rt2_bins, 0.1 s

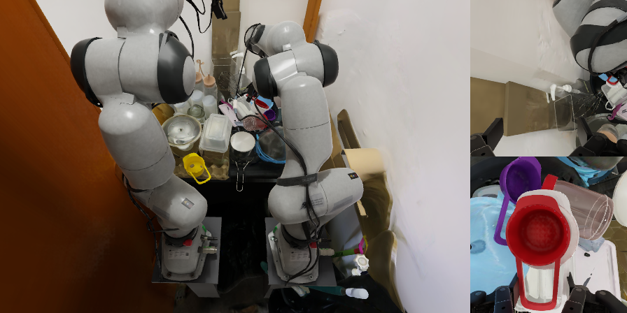R 644 -49 175, -22 38 -90, -79 48 40, 55. L 688 65 574, 53 -29 -80, -84 -8 -53, 89. Camera -309 -5 959, 60 3 -80, 2 -100 -2

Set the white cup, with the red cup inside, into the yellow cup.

0 128 128 127 128 130 128 214 128 128 128 128 128 128 0
